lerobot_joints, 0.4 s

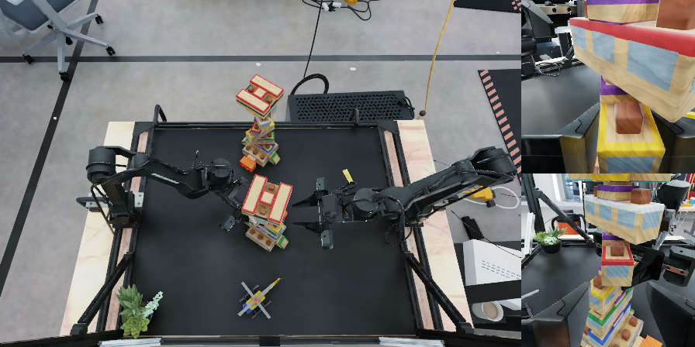R joints 14 69 28 30 13 2, -51 -80 197, -1 98 -20, 100 1 1, 45. L joints 10 103 42 46 44 10, -46 9 142, -57 -80 -18, -82 58 0, 31. Camera -295 17 1010, 41 0 -91, 0 -100 0
{"right_j1.pos": 14.0, "right_j2.pos": 69.4, "right_j3.pos": 27.5, "right_j4.pos": 30.0, "right_j5.pos": 12.7, "right_j6.pos": 2.3, "right_grip.pos": 57, "left_j1.pos": 10.1, "left_j2.pos": 102.6, "left_j3.pos": 41.8, "left_j4.pos": 45.9, "left_j5.pos": 43.6, "left_j6.pos": 10.4, "left_grip.pos": 39}

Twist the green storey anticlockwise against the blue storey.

{"right_j1.pos": 27.1, "right_j2.pos": 83.5, "right_j3.pos": 28.8, "right_j4.pos": 40.8, "right_j5.pos": 39.3, "right_j6.pos": 8.9, "right_grip.pos": 58, "left_j1.pos": 10.1, "left_j2.pos": 102.6, "left_j3.pos": 41.9, "left_j4.pos": 46.3, "left_j5.pos": 43.5, "left_j6.pos": 10.4, "left_grip.pos": 0}
